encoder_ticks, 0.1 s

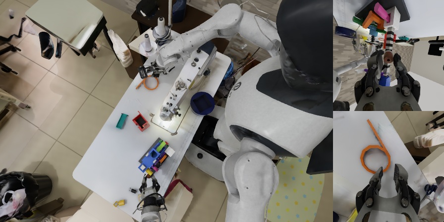R joints -4 -72 -23 -63 -11 5 38, 567 -64 67, 41 21 -88, 75 -63 20, 31. L joints -12 18 48 -88 -125 47 -32, 252 460 154, 50 -64 -58, 73 68 -12, 25. Camera 237 308 1017, 12 -21 -97, -87 -50 0
2002,1224,1787,1333,1925,2102,2478,31,1907,2249,2596,1042,622,2584,1680,25

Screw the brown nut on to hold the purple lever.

2002,1224,1787,1333,1925,2102,2478,32,2027,2326,2574,951,503,2554,1636,0
